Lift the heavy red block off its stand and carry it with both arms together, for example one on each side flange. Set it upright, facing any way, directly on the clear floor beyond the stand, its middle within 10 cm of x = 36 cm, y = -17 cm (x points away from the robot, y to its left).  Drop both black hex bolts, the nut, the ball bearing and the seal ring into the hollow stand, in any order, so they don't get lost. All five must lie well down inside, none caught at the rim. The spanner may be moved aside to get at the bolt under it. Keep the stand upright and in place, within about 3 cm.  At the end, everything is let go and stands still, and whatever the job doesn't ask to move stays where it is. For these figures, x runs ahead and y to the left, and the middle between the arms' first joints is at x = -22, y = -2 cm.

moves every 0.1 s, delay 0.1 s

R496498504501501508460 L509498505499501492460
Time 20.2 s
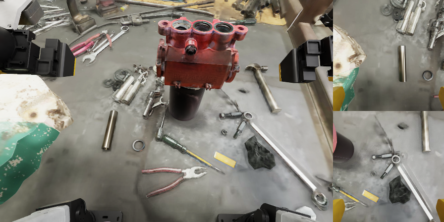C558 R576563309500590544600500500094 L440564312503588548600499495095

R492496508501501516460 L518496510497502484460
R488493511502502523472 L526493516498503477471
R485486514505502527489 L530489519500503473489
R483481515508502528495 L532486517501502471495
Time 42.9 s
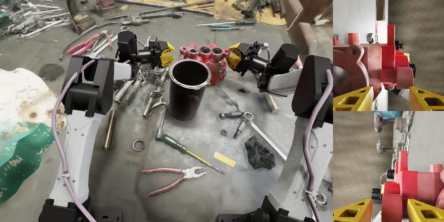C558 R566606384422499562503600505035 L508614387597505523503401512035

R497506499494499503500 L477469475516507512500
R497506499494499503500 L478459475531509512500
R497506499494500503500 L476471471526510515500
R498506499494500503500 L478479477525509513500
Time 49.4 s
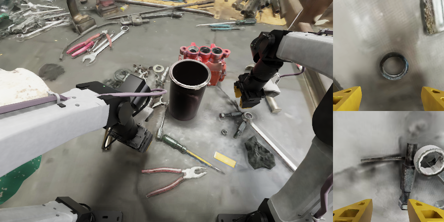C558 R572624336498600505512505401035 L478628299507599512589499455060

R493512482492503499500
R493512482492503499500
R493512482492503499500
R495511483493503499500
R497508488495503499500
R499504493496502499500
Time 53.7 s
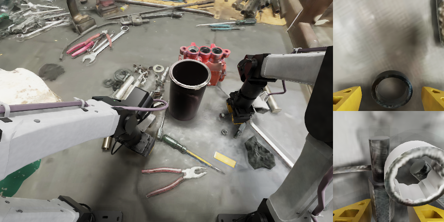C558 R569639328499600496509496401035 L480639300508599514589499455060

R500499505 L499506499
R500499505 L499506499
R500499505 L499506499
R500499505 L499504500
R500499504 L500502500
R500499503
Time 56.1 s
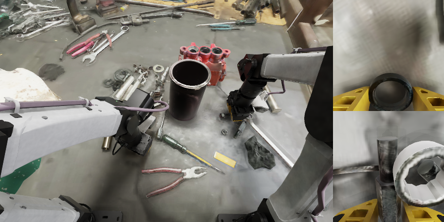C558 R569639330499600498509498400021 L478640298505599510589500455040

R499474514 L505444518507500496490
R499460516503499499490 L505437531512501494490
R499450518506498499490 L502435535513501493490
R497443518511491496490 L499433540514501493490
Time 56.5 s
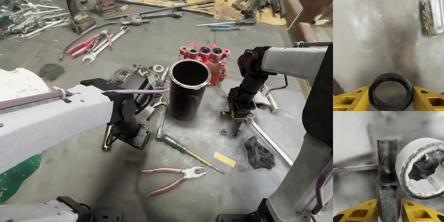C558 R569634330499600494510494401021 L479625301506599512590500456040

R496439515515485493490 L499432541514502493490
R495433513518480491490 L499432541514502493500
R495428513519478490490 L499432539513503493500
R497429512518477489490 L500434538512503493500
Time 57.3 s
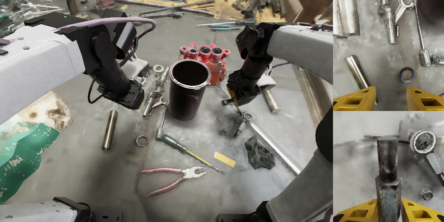C558 R565617332508599506531503405021 L477600319513595529590501457030

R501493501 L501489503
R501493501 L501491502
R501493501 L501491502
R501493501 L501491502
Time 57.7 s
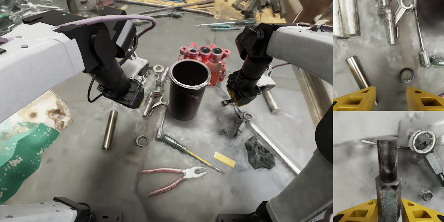C558 R565617332508599506531503405021 L477599319513595529590501457030

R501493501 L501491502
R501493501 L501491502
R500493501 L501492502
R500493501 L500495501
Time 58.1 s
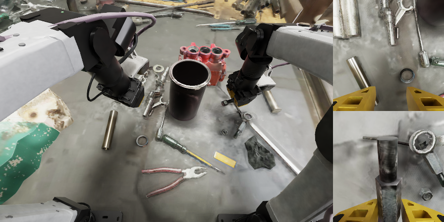C558 R565617332508599506531503405021 L478598319513595530590501457030

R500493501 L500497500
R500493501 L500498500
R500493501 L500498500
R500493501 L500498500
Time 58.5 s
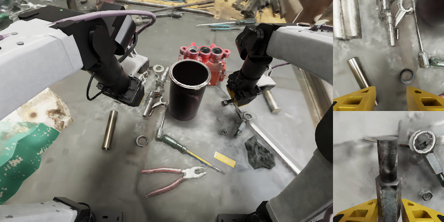C558 R565617332508599506531503405021 L478597319513594530590501457030

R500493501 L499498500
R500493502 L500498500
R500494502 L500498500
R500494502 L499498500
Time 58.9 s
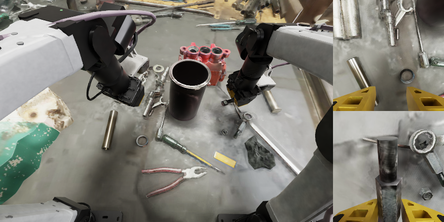C558 R565617332508599506531503405021 L478597319513594530590501457030

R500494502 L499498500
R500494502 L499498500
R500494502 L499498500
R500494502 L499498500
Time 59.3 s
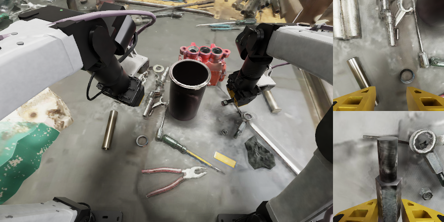C558 R565617332508599506531503405021 L478597319513594530590501457030

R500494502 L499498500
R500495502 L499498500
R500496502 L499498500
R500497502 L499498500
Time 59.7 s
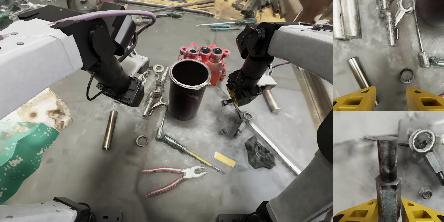C558 R564616332508599507531504405021 L478597319513595530590501457030

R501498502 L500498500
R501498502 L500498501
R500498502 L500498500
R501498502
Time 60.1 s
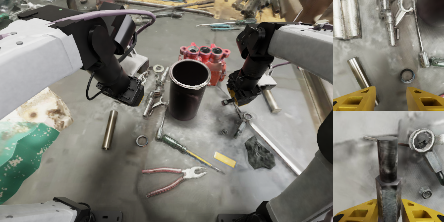C558 R564616332508599507531504405021 L478597319513594530590501457030

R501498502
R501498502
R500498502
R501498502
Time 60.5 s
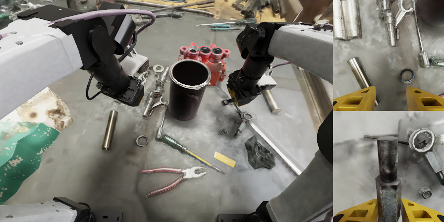C558 R564616332508599507531504405021 L478597320513594530590501457030

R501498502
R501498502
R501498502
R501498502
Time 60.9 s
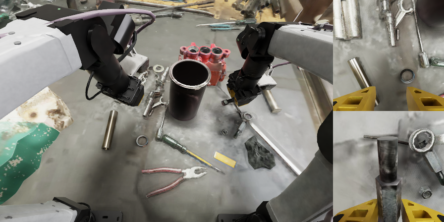C558 R564616332508599507531504405021 L478597319513594530590501457030

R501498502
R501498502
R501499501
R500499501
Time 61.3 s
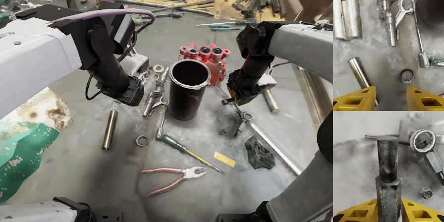C558 R564615332508599507531505405021 L478597319513594530590501457030

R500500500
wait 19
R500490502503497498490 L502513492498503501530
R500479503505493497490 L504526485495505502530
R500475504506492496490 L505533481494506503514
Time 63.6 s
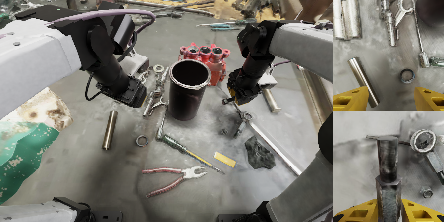C558 R564614332508599509532506405021 L477598319513594530590501456052

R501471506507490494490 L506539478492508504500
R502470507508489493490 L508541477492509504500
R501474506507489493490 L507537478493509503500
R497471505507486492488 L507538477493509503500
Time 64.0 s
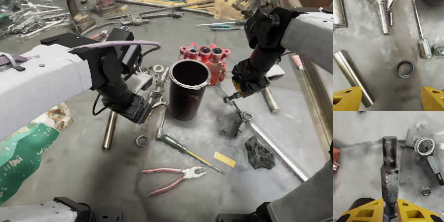C558 R565605334510598518538513409006 L478608313512597523587501451059

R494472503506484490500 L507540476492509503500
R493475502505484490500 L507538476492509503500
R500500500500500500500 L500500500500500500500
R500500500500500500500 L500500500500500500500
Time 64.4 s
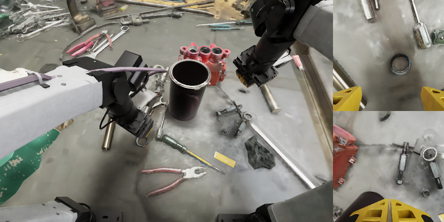C558 R564595335512595528550519415000 L480617307510598517584501445059

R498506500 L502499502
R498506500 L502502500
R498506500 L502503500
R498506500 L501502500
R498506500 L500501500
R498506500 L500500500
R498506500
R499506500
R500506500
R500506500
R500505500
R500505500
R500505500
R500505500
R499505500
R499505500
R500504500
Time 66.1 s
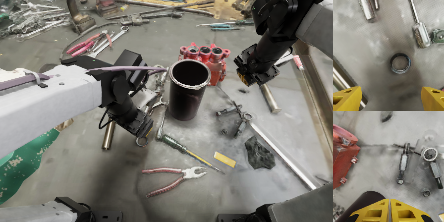C558 R564595335512595528549519415000 L480616307511598518583501445059

R500503500
R500503500
R500503500
R500503500
R500503499
R500503500
R500503500
R500503500
R500502499
R500502499
R500502499
R500501500
hold
R500500500
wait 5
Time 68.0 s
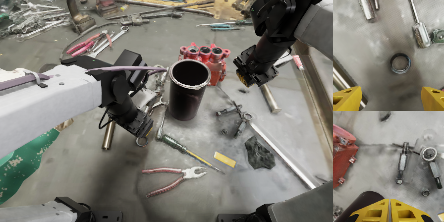C558 R564595335512595527549518415000 L480616307511598518583501445059

R500498501
R500498501
R500498502
R500498502
R500498501
R500497501
R500497501
R500497501
R500497502
R502512503497502502536 L502511497498501501500
R504528504492504505536 L503521494497502501500
R504541504488506507520 L504530490495503502500
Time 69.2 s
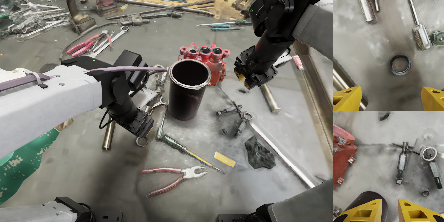C558 R564597335512596525549516414025 L480617308511598519583501445059

R505531502492505506500 L503525489495503502500
R505528502492506506500 L504524489495504502500
R505530503492507507500 L506525491496504502500
R506540504488508508500 L506530489494505502500
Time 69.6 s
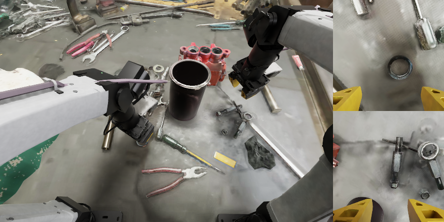C558 R566608336508599513544508411035 L480624306511598517583500444059

R504531502491506507500 L504524489494504502500
R502524502494505506500 L503520492496503502500
R502519503497504505500 L504517495498503501500
R503522503497504504500 L503518495498502502500
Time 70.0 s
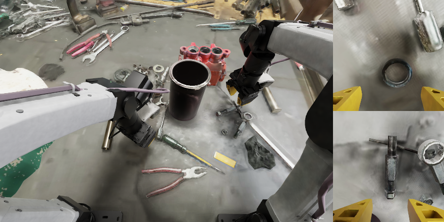C558 R567619336503600501539500408035 L481630305510598514581500442059

R503522503497504504500 L502517493497502502500
R502519502498503503500 L502514494497502502500
R502512502499503502500 L502514495497502502500
R502507500 L502514495498502501500
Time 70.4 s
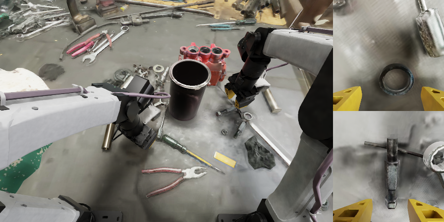C558 R567625336500600498537498407035 L481634305510599513581500442059

R502505500 L502515495498501501500
R502504500 L501512494497501502500
R502504500 L502512494497502502500
R502504500 L502512495498502502500
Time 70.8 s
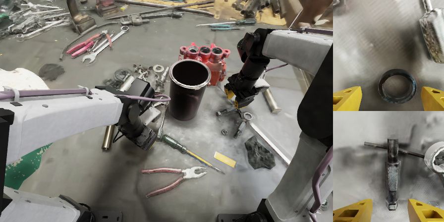C558 R567625336500600498537498407035 L482637306510599513581500441059

R502504500 L502513495498502501500
R502504500 L501511494497501502500
R502504499 L501509493497501502500
R501504498 L501506494498501502500
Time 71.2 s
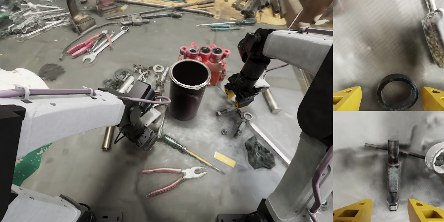C558 R567626337500600498536498407035 L482639306510599513581500441059

R500503498 L501505494
R500503497 L501505495
R500503497 L501505495
R500503497 L501505495
R500503497 L501505495
R500503497 L501505495
R500503497 L501505495
R500503497 L500505496
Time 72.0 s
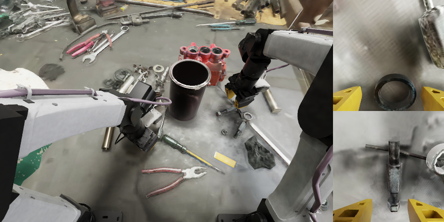C558 R568626337499600499535499406035 L482639305510599513580499440059

R500503497 L499503498
R500503497 L499501499
R500502497 L499501500
hold
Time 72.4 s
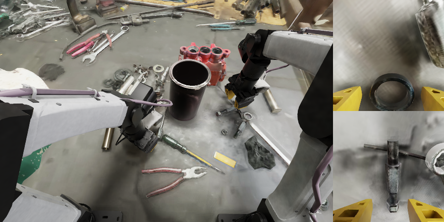C558 R568626337499600498535498406035 L482640304510599511580499440059

hold
hold
hold
R500509499 L499501500500500500472
R500518498 L500500500500500500472
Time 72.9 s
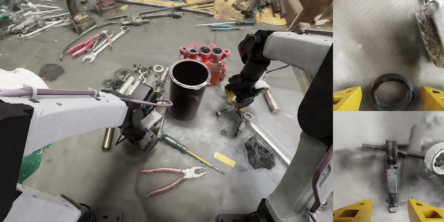C558 R568627337499600498535498406035 L482640304510599511580499440052

R500523496 L500500500500500500486
R500523496 L500500500500500500492
R500519497 L499486499500500500492
R500515498 L498473499500500500492
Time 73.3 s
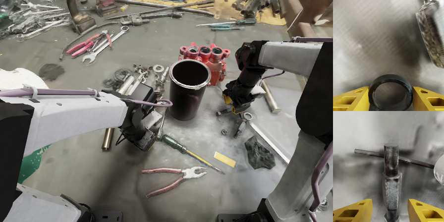C558 R567635336499600498535499406035 L482640304509599511580499440040

R500512498 L502458503
R500510499 L509445515507500496490
R500507499 L511450520509500495490
R500504499 L513452519509500495490
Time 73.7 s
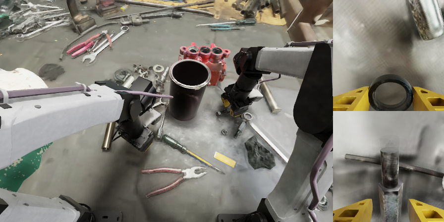C558 R567638336499600498535498406035 L481632301507600507580498440040

L513452516508500495490
L515447518509500494490
L517443520510500494490
L517443519510500494490
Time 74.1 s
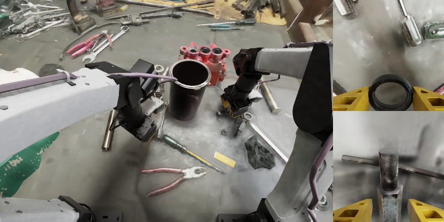C558 R567639335499600498535498406035 L484620305509599510580499440040

L517443518510500494490
L512456513508499495490
L511456513508499495490
L511453511507499495490
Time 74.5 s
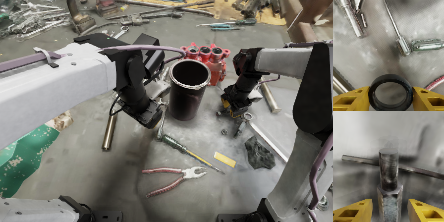C558 R567639335499600498535498406035 L488608309513598516580499440040

L514446515509500494490
L512458513507500495490
L512462512506500496490
L512461511505500496490
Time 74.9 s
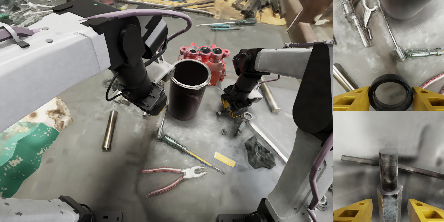C558 R567639335499600498535498406035 L492595312517596522580500440040

L515454514506500495490
L511463511505500496490
L516469514506500496490
L521471517505500496490
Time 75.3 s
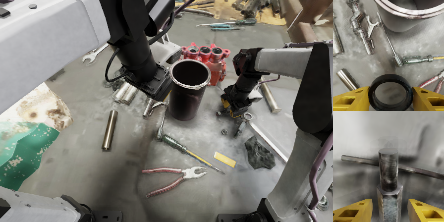C558 R567639335499600498535498406035 L495584316519595526580500440040

L520473517505500496490
L523481521506499496490
L527489524506499496490
L529493526506499496490
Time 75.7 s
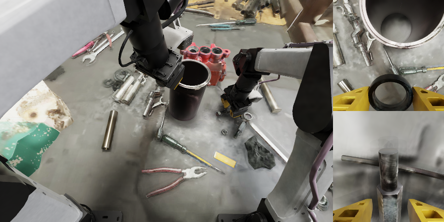C558 R567639335499600498535498406035 L503579322523593529580499440040

L529497527506499496490
L525496525506499496490
L523495522506499496490
L519494519505499497490
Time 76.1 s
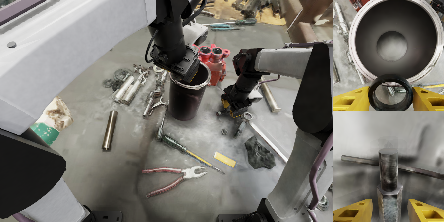C558 R567639335499600498535498406035 L513582330526591532579499439040

L513492514504499498490
L511491513504499498490
L510491512504499498490
L510491512504499498490
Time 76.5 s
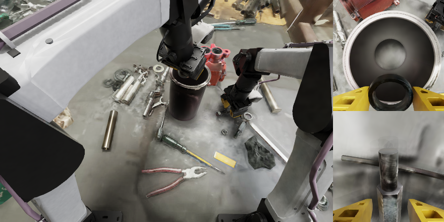C558 R567639335499600498535498406035 L517583333527591533580499440040

L510492511503500499490
L509491511504500499490
L508492509503500499490
L507492508
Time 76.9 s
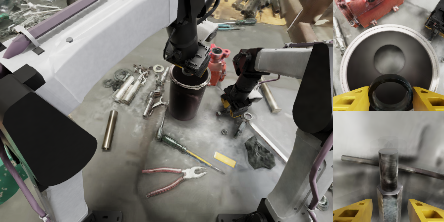C558 R567639335499600498535498406035 L520584336527590534580499440040

L505492507
L503492504
L501491503
L501491502
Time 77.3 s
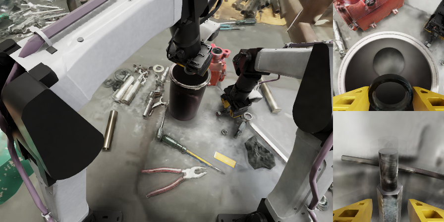C558 R567639335499600498535498406035 L521584337527590534580499440040

L501491502
L500492502
L500492502
L500492502
L500492502
L500492502
L500492502
L500492502
L500492502
L500494502
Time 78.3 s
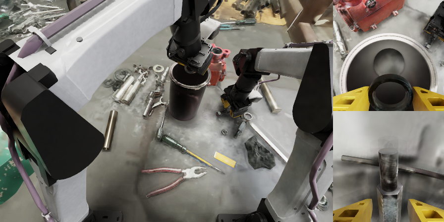C558 R567639335499600498535498406035 L522583338528589535580499440040

L500497501
hold
hold
hold
R500500500500499500464 L500501500501502499517
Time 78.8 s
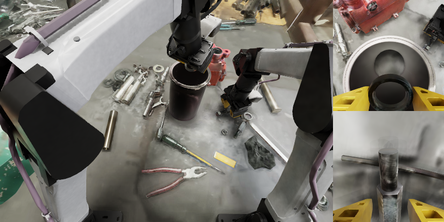C558 R567639335499600498535498406035 L522582338528589536580499440040

R500500500500499500464 L501500500503505497517
R500500501500499500480 L500501500503507496511
R500500501500499500480 L497499495503509496500
R500489500500499500480 L487488504504510495500
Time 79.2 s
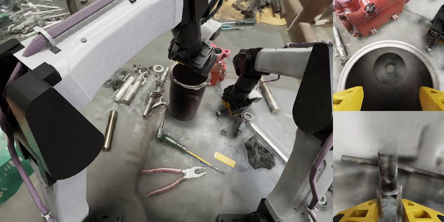C558 R567639335499600498535498406021 L523585339530588536578500437056

R500477501 L476480516505509494500
R500469502 L470479524505508494500
R499460508505498500490 L470478527505509494500
R499452514510496499490 L475478527505510494500
